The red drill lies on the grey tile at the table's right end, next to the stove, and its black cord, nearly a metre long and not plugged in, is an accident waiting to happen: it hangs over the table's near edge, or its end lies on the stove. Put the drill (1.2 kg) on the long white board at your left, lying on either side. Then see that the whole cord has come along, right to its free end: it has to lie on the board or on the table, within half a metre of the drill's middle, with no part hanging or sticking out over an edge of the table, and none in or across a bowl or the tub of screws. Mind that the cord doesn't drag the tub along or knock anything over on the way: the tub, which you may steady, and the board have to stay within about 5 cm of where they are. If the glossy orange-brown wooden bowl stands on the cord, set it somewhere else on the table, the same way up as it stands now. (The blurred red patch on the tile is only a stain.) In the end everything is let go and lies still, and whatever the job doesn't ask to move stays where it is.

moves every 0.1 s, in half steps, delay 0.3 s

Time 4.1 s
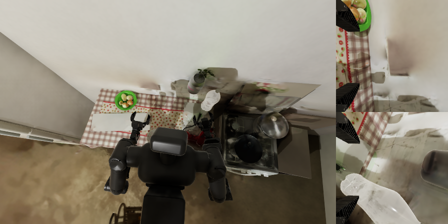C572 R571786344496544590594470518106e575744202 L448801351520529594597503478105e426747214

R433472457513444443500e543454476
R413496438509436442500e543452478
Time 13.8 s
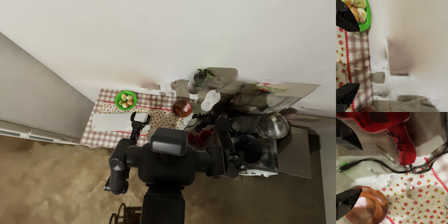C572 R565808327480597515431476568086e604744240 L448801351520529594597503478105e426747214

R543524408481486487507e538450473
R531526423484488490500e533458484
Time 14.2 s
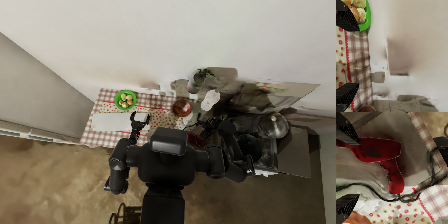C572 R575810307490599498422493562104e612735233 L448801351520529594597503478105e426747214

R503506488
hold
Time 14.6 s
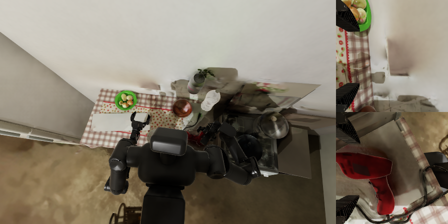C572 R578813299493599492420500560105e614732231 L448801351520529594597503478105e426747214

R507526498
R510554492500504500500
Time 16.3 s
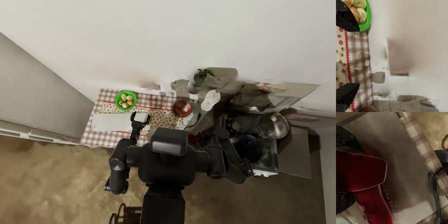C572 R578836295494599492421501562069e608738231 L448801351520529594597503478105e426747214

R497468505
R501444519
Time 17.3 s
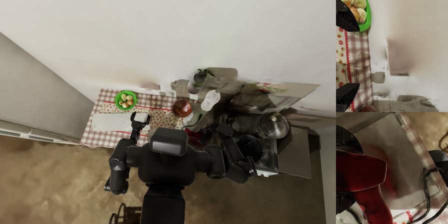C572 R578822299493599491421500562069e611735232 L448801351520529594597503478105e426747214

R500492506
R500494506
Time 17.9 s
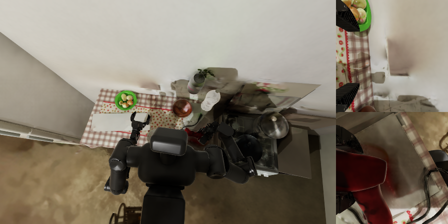C572 R578821300493599491421500562069e611735232 L448801351520529594597503478105e426747214

hold
R498492531500510500490
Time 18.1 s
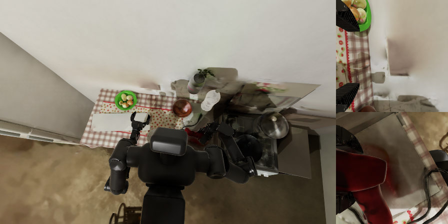C572 R578821300493599491421500562069e611735233 L448801351520529594597503478105e426747214

R496484561500520500490
R473480586502528501490 Le460494510
R453480591502532501490 Le447492513
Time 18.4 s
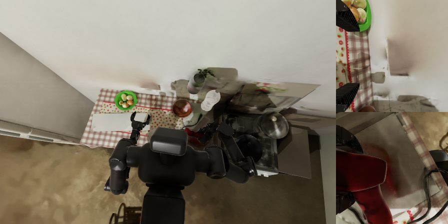C572 R578821300493599491422501562069e611736233 L448801351520529594597503478105e426747214

R424486577503528503490e460540556 L505502497
R411492563502522501490e462534552
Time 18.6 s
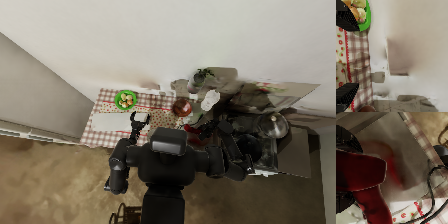C572 R578819307493599491428501569069e609739237 L448801351520529594598503478105e424746214

R402498542500516500490 Le463492513
R391502535501516502490 Le455492515
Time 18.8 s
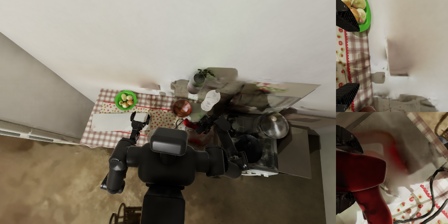C572 R572817316492599493436501577069e604744242 L448801351521529594597504478105e420746215

R390506525501516502490
R387510520501514502490e440530532
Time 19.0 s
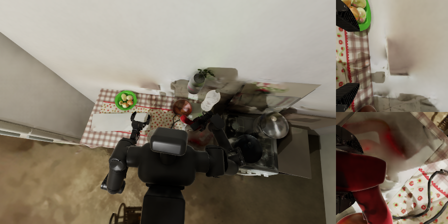C572 R564817321492599493443501582069e600747247 L448801351520529594597503478105e420746215

R389514514499514502490e442524530
R392518511500514500490 Le474494512
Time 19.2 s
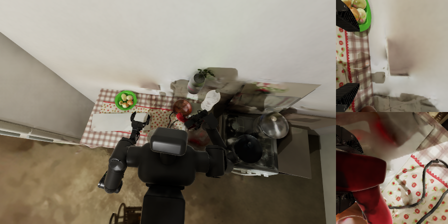C572 R554817325492599494448501586069e593752250 L448801350521529594597503477105e416745216

R391520504502514501490 Le474496512
R390522500501514502490
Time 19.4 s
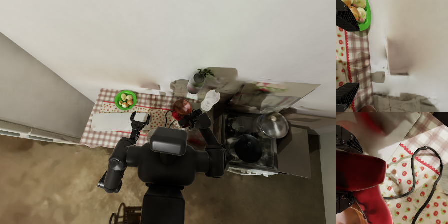C572 R543818326491599494453501588069e587755253 L448801350521529594597503478105e416745217

R405534500499512502490e446510525
R417544501500510500490e459504531
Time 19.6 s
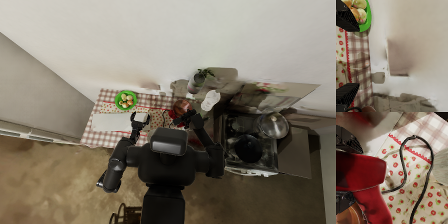C572 R533820327491599495459501591069e580757255 L448801351520529594597503478105e414744217

R456556503 L500496500493506504500
R477562500 L501490498487514511500
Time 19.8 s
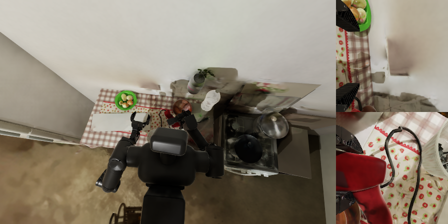C572 R523823327490599496464500593069e573759256 L448801351521529594597503478105e413744218

R497552497 L499478498483520516500
R497538497e507496514 L499480498481524518500
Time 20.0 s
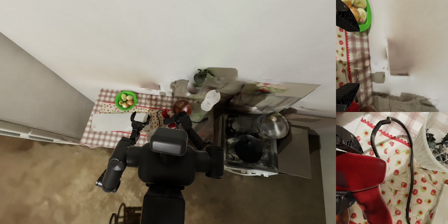C572 R516828328490599496467500594069e570760259 L448801350521530593597503477105e412744218

R492518500500498500537e512494518 L501476498481526518500
R496506499501498498537 L499476498480524520500
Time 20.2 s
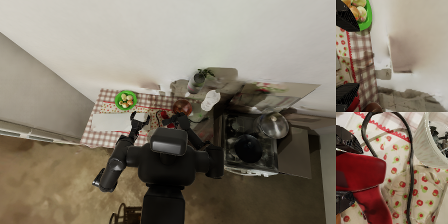C572 R515834328490599497467500594069e568760259 L449801350525537590595506471105e407742219

R499504498501498498533 L507478498480524520500
R500506494500498500518 L515478498483526518500
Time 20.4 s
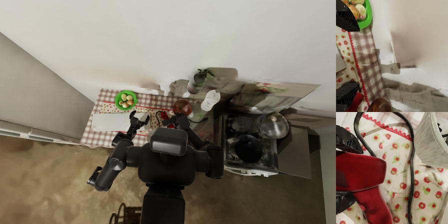C572 R515837328490599496467500595070e569759260 L449799349530545584592509462105e401739221

R502474494500498500506e520494509 L526482496483526518500
R504442493e529490514 L533488494480524520500
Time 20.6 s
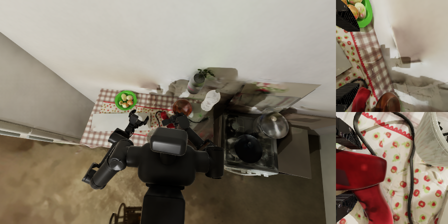C572 R515837328490599497467500594093e569759262 L449798348534555577587512453105e395736225

R518412501501500498500 L550492490481526518500
R527400499500502500500 L561496489481526518500
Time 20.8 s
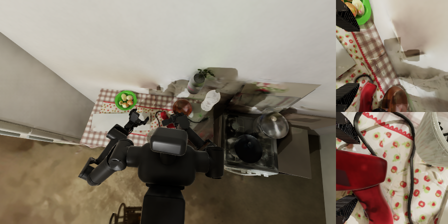C572 R515836328489599497467500594105e570759262 L450797347537562569582514444105e391735232

R560422493501510504500 L576504485481526518500
R587446486500516508500 L591508483483528518500
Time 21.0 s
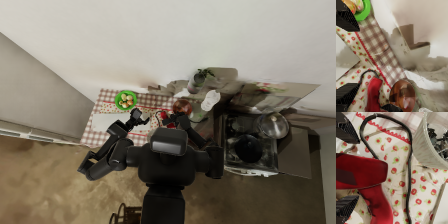C572 R516829328490599496467500594106e574758263 L454797346537570560576514436105e388735240

R609468473497518510500e598466449 L605514480483526516500
R611476471499518510500e600456444 L611518480484524514500
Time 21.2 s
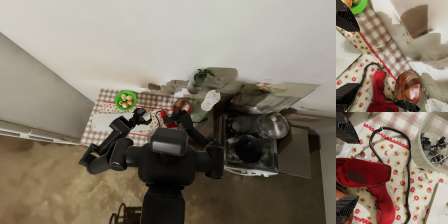C572 R519818328488599496468500595106e578757263 L460798344537578551569513429105e388738250

R617480471498520508500 L613522478484522512500
R613480470496520509500 L609526477486520513500
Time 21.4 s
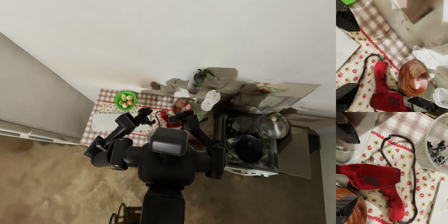C572 R528813326484599497474499596106e586754259 L469800341536583542561512422105e393743262

R615480470497520510500 L603528479486518515500
R617482471498520508500 L600532481485518517500e586478622
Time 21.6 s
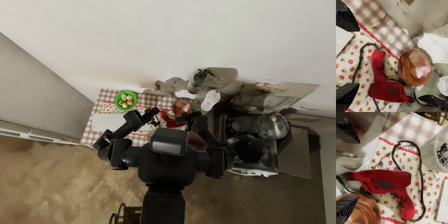C572 R539810324479598498480498598106e596750253 L480803338535588533554510417105e401747273

R618482469496520507500e560432435 L602532483486518515500
R617482471496520507500e548434436 L596532482488518515500
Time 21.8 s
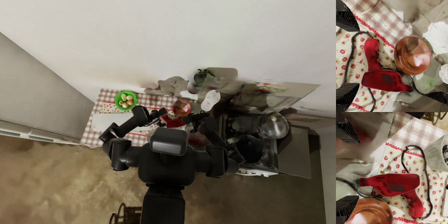C572 R549807321475597498487498599106e603745246 L492805335534590526549507413105e409747285

R602486475497516505500 L577528481489514511500
R582492478497514503500 L560522485491512510500
